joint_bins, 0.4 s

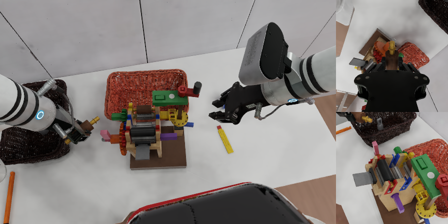R joints 45 77 -78 -118 -93 -106 186, 318 -120 339, 27 46 -85, 86 -51 0, 25. L joints -65 -48 120 100 76 85 0, 342 186 324, 17 -16 -97, 84 54 6, 25. Camera 112 38 792, 44 -10 -89, -21 -98 0

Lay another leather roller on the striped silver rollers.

128 128 128 128 128 128 128 110 108 99 122 94 125 148 182 0
